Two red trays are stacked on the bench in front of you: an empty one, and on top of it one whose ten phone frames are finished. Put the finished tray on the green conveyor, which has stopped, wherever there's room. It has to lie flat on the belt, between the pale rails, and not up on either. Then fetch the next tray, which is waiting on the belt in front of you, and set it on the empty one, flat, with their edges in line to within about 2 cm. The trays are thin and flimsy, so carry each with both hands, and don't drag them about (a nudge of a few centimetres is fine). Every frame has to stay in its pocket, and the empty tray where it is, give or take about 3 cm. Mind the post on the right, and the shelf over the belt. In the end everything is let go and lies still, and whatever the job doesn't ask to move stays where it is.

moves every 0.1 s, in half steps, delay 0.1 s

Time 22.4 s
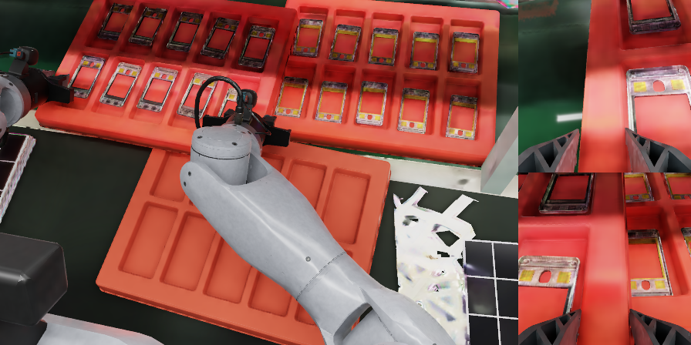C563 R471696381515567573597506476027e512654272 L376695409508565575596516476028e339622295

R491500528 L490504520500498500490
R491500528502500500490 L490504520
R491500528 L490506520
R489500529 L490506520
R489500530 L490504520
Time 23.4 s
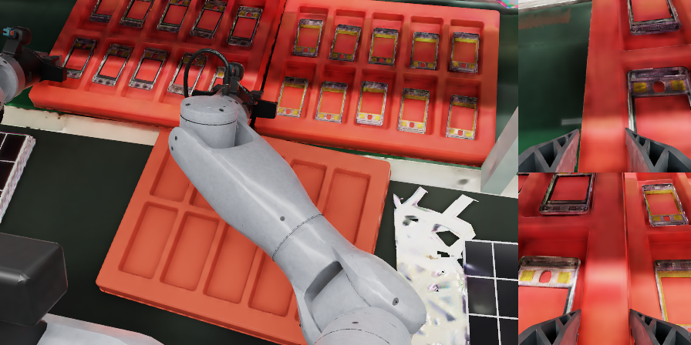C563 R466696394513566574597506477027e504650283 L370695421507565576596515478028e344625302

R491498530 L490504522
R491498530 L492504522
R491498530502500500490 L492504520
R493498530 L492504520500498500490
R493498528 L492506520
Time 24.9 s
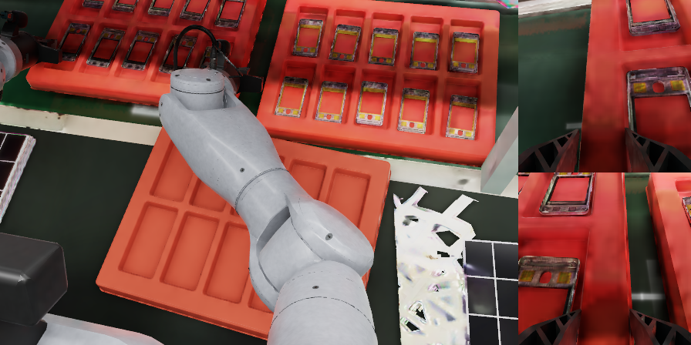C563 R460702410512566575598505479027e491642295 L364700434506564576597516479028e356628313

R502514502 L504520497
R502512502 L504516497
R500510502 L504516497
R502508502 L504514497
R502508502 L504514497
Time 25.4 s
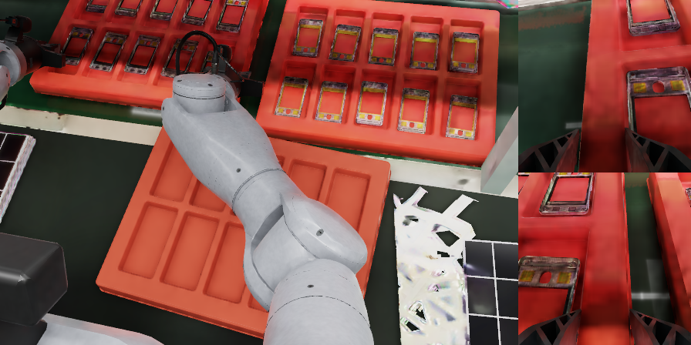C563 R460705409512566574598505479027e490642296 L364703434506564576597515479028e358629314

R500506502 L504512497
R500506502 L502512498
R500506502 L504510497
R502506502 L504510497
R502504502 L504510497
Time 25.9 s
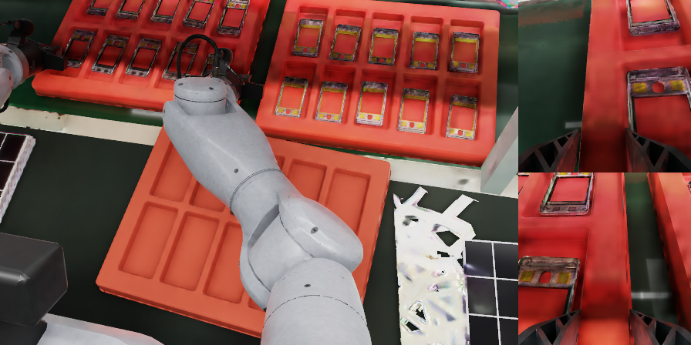C563 R460707409512566574598505479027e489642296 L364705434506564576597516479028e360630314

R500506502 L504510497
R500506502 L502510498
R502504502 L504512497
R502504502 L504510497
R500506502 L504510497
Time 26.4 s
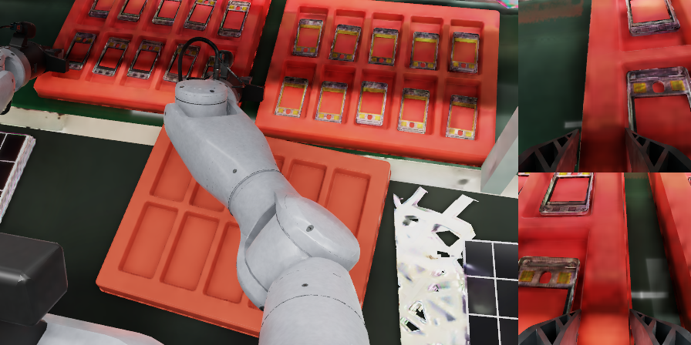C563 R460709409512566574598505479027e488641296 L364707434506564576597515479028e361630315

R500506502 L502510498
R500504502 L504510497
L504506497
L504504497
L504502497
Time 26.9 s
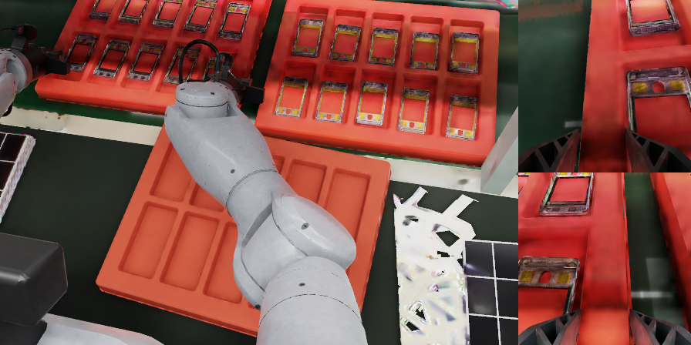C563 R460710409512566574598505479027e487641296 L364708434506564576597516479028e362631315

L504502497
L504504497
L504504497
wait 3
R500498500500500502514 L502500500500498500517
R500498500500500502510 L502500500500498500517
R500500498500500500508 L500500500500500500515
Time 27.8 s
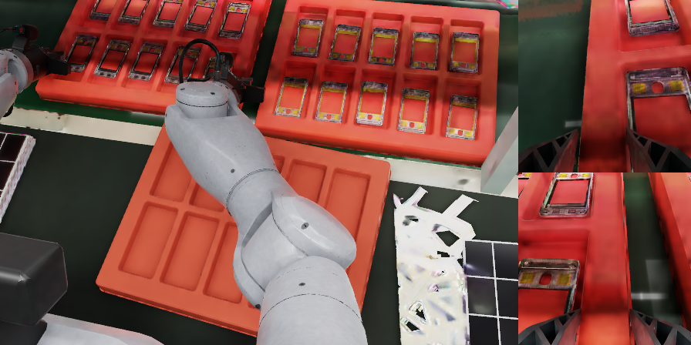C563 R459709410512565575598506480036e487641296 L365708434506564576597515479042e362631315

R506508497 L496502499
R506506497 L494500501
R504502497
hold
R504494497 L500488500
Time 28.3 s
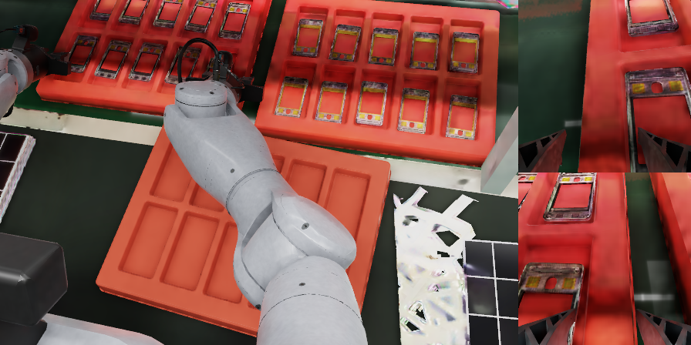C563 R460709410512565575598506479036e488641296 L364709434506565576597516479044e361630315

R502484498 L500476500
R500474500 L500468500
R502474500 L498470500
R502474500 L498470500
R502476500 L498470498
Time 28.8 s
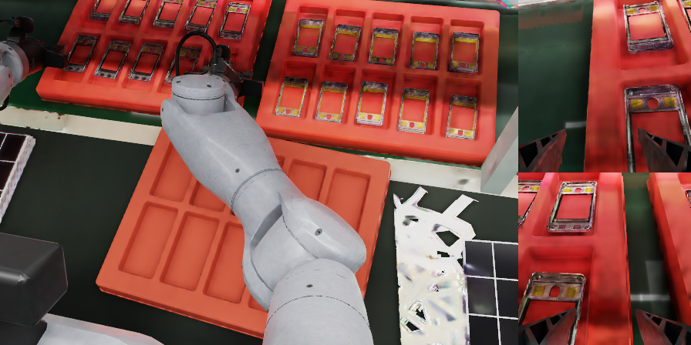C563 R460703410513565575598505479036e490642296 L365702434506564576597516479044e357629313

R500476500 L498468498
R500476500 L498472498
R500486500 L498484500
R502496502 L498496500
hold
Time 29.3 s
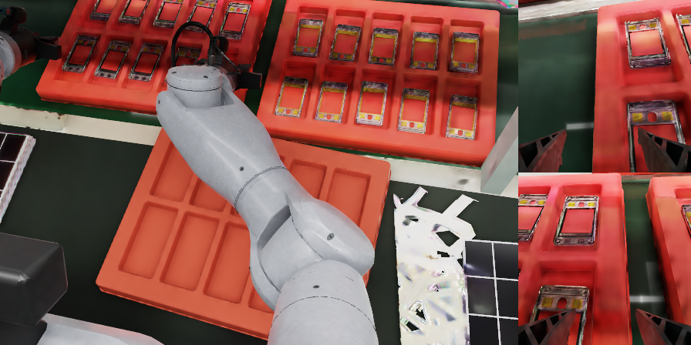C563 R460699410512565575598505479036e492642295 L365697434506564576597516479044e354627312

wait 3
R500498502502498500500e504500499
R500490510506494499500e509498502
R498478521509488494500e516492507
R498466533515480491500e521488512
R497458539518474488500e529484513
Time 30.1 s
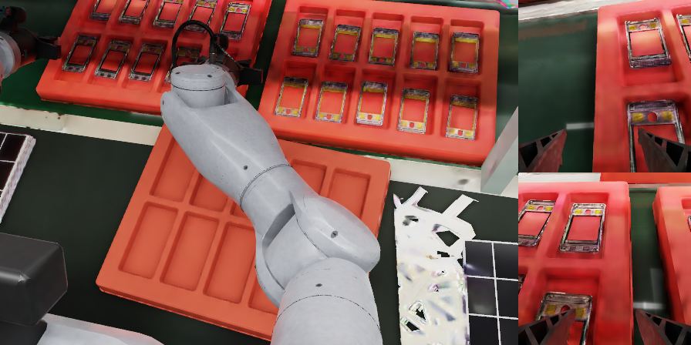C563 R459697412509562578599504486036e494641296 L365697434506564576597516479044e354627312

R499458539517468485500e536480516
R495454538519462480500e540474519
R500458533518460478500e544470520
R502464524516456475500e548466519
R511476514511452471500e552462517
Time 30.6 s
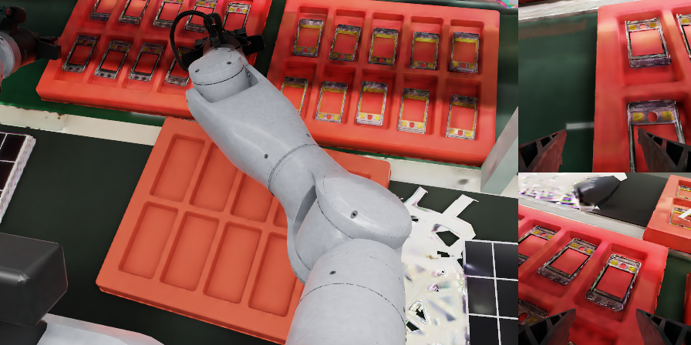C563 R456687421486549586597487523036e505634300 L365697434506564576597516479044e354627312

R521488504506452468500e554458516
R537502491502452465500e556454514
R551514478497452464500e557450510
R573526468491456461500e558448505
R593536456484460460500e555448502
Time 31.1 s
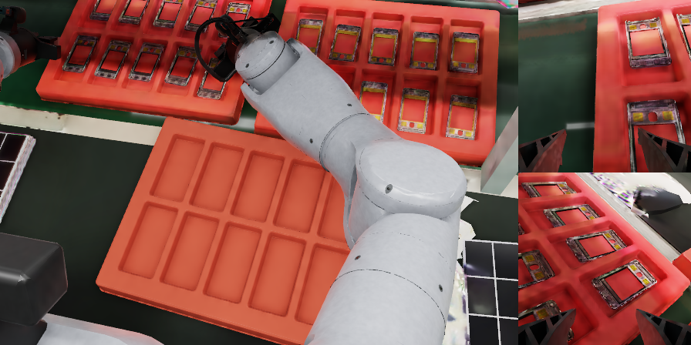C563 R462689417466556575573466559036e517625303 L365697434506564576597516479044e354627312

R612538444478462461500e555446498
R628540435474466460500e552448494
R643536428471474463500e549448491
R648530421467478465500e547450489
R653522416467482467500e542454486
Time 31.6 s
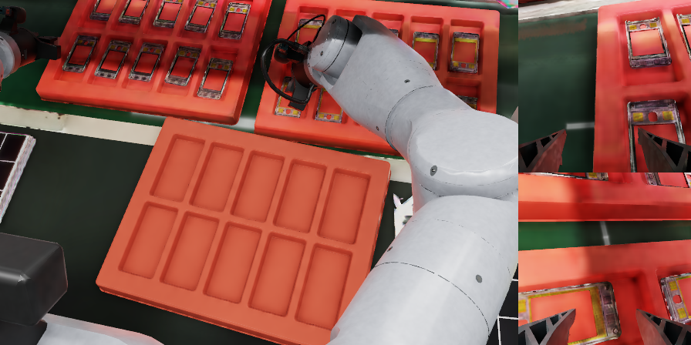C563 R491701399469583547538466586036e529612302 L365697434506564576597516479044e354627312

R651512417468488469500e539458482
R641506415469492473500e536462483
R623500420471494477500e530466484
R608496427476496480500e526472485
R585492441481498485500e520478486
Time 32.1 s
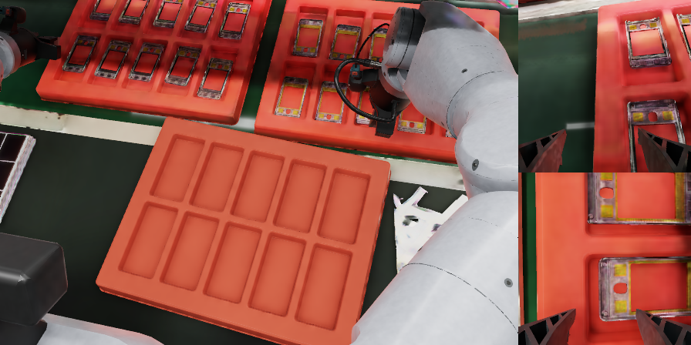C563 R528704375488598516523487596036e538603298 L365697434506564576597516479044e354627312

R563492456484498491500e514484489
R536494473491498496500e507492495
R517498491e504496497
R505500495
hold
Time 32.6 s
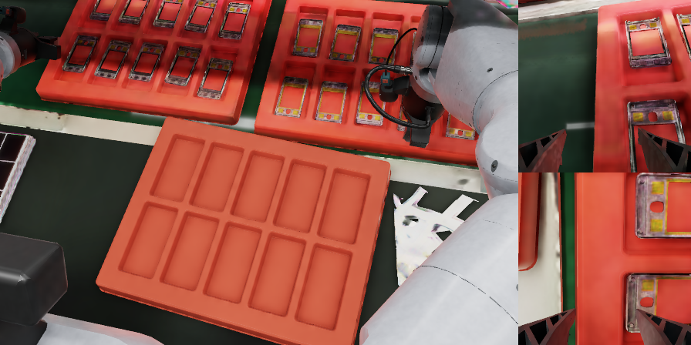C563 R536703369492599509522493597036e541600296 L365697434506564576597516479044e355627312

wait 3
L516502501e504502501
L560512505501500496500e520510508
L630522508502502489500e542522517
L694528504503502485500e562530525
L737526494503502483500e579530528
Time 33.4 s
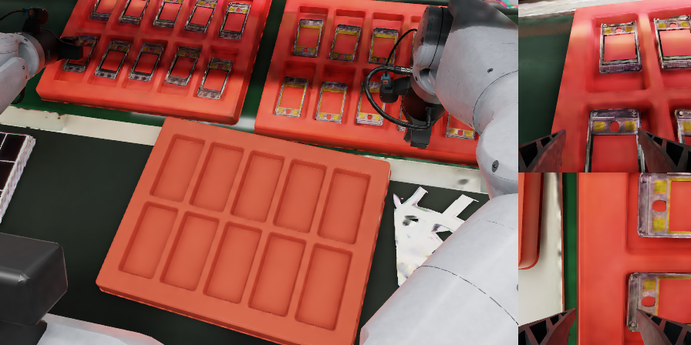C563 R536703369492599509522493597036e541600296 L379700435506564577598512482044e360630314

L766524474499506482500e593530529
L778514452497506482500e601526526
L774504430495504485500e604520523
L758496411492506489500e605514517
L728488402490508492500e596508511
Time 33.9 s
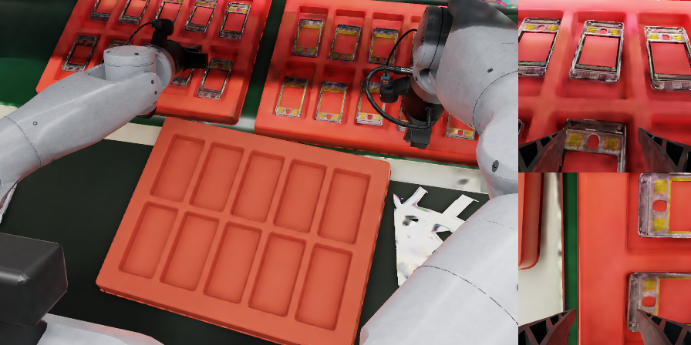C563 R536703369492599509522493597036e541600296 L441705424514565575598499482044e382636320

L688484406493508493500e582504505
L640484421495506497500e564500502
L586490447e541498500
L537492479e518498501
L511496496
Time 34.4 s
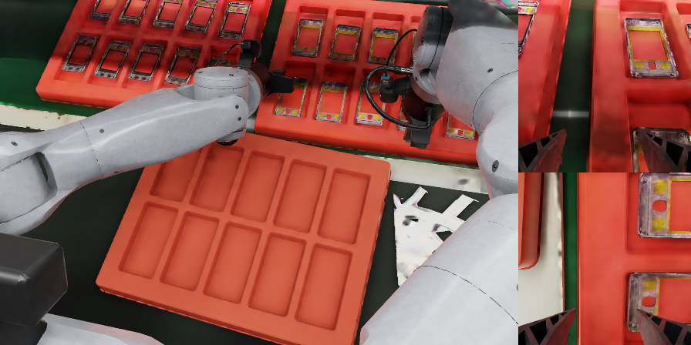C563 R536703369492599509522493597036e541600296 L476703406519568571598495479044e398637322

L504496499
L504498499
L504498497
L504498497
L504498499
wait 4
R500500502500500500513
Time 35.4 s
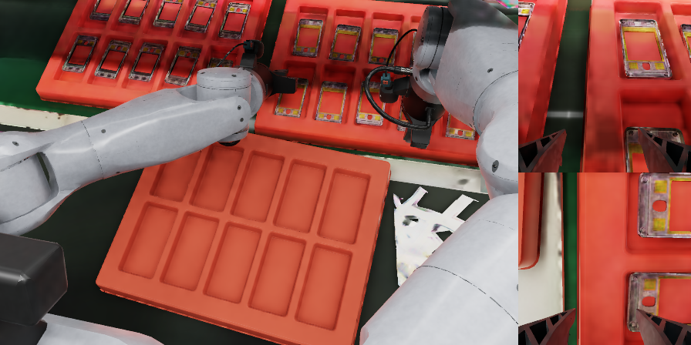C563 R536703369492599509522493597036e541600296 L477702406519568571598495478044e399637322

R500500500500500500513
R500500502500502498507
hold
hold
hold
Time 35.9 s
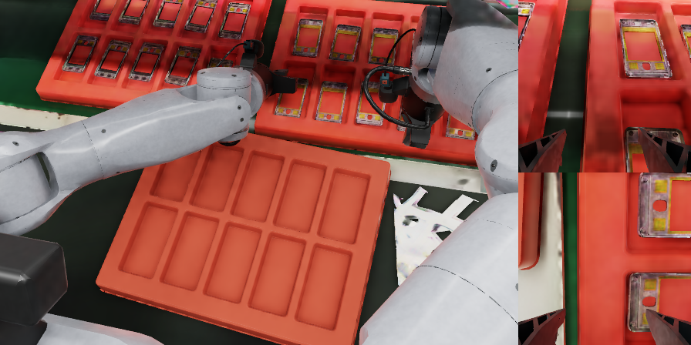C563 R536703369493599508522493597048e541600297 L477702406519568571598495479044e399637322

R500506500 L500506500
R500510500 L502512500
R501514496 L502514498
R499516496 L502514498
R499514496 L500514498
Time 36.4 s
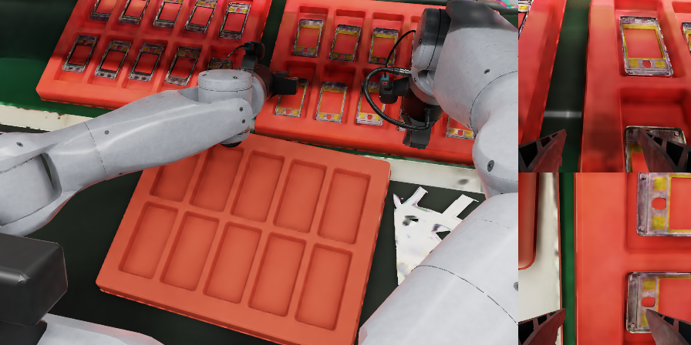C563 R537704369493599509522493597048e540601297 L477704406519568571598494479044e400637321

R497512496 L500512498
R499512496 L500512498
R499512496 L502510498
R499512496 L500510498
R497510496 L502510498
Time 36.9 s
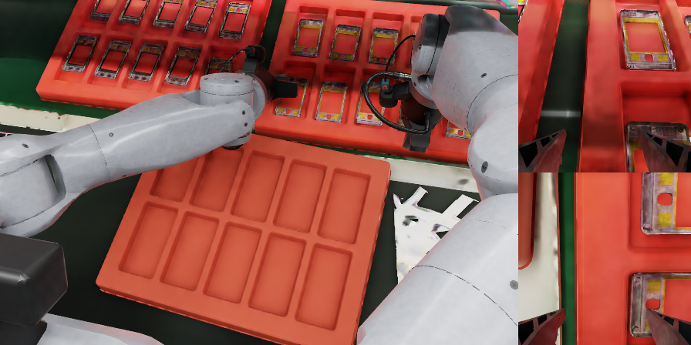C563 R537706369494599509522493597048e540602297 L477706406519568571598494479044e401637321

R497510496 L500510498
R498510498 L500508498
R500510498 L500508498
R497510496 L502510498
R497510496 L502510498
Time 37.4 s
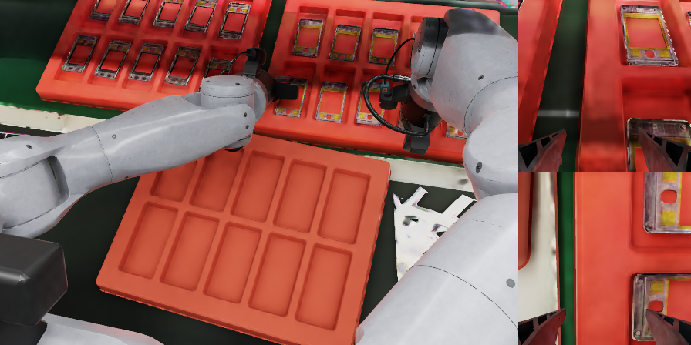C563 R537708369494599509522493597048e539603297 L477708406519568571598495479044e402638321

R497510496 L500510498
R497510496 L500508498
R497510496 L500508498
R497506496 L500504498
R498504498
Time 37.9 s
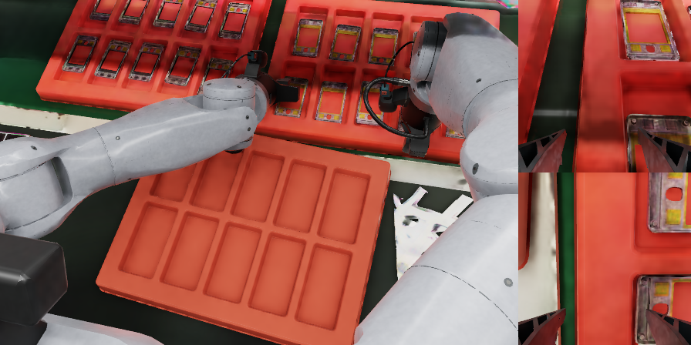C563 R537709369494599509522493597048e539604297 L477709406519568571598495479044e403638320

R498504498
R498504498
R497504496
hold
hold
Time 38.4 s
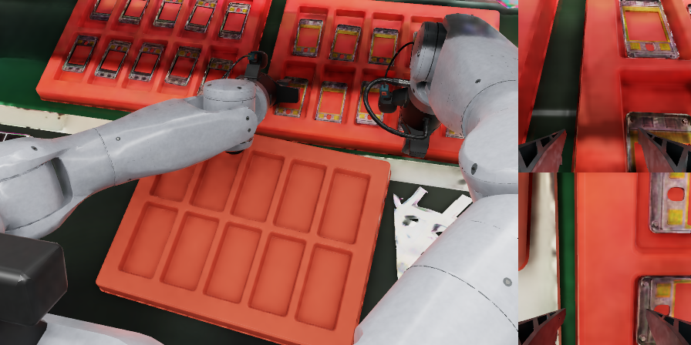C563 R537710369493599509522493597048e539604297 L478709406519568571598495479044e403638320

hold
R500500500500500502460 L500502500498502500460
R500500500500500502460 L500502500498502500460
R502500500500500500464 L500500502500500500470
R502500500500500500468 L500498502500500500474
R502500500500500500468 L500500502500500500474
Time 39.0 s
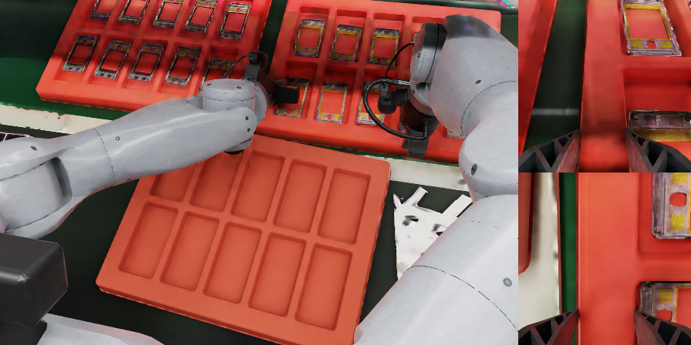C563 R536710368493599509522493597032e539604297 L477710405520568571597495478027e403638320

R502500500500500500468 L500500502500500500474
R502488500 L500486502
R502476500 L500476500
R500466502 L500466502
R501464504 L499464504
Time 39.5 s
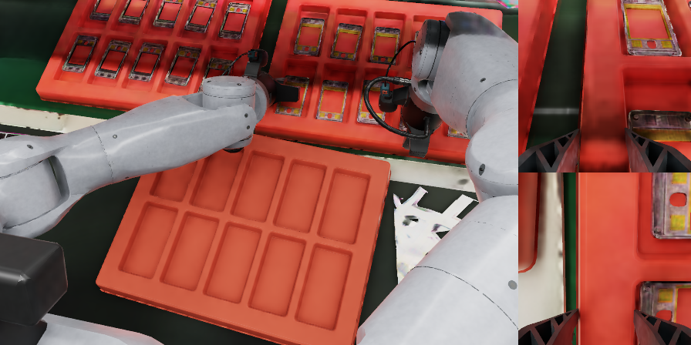C563 R536707368492599508522494597032e540603297 L478707405519569570597495478027e402637321

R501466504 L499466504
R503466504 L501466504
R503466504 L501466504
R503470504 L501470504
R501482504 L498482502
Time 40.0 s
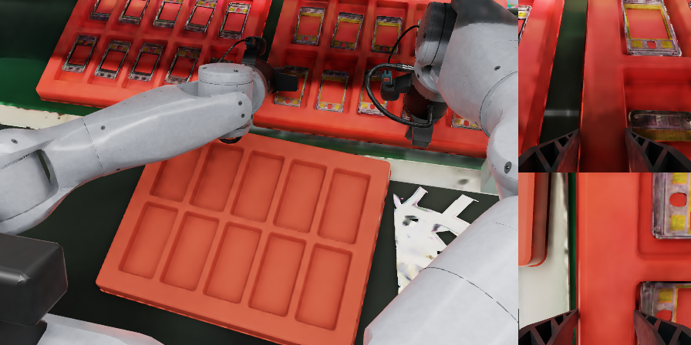C563 R536699368492599508522494597032e542598295 L478699405519568570597495478027e399636322

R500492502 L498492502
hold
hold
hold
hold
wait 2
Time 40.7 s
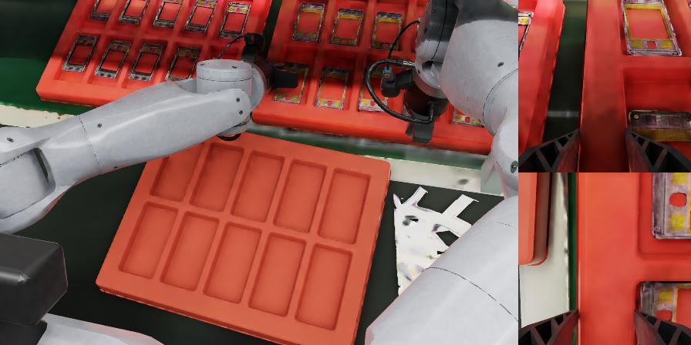C563 R536698368492599509522493597032e543597295 L478698406520568570597495478027e398635323

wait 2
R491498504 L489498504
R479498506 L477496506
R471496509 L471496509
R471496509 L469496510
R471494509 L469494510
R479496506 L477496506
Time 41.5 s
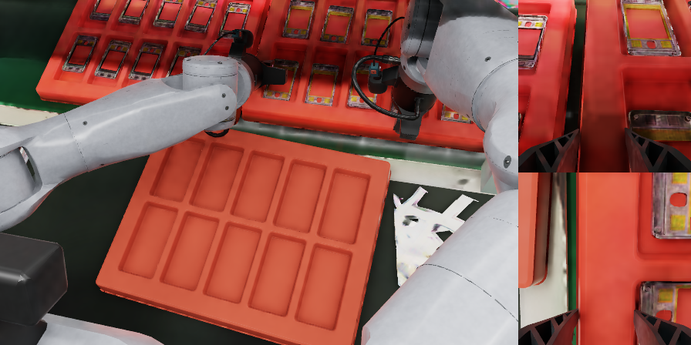C563 R530697370493599508522493597032e541597297 L471697407520568570597495478027e393635323

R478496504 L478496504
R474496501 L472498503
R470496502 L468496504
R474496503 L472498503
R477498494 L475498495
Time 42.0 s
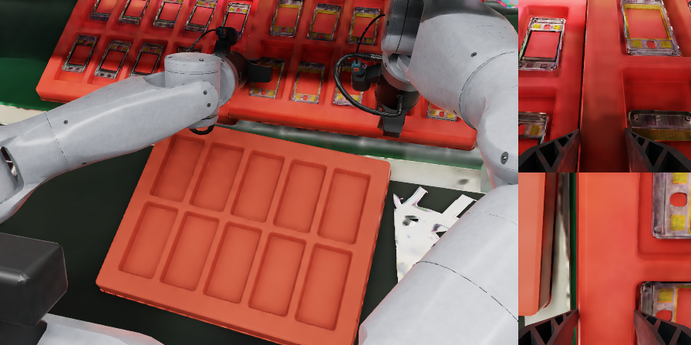C563 R525696371493599509522493597032e541596297 L466696408520568570597495477027e387635322

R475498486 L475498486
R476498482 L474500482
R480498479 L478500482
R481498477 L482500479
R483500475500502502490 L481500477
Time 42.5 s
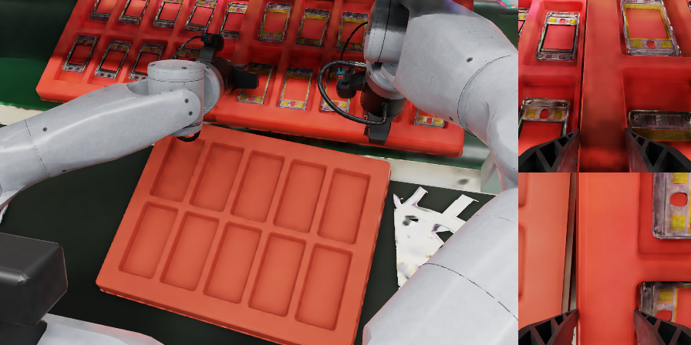C563 R520696367493599509522493597032e542595296 L461696404520568570597495477027e381635321

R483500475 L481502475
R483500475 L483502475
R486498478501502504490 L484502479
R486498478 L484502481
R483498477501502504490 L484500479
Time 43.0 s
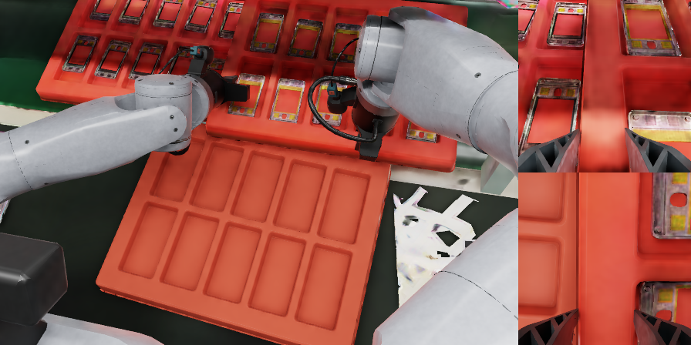C563 R515696360492599509523493597032e546594292 L457696398520568570597495477027e374635318

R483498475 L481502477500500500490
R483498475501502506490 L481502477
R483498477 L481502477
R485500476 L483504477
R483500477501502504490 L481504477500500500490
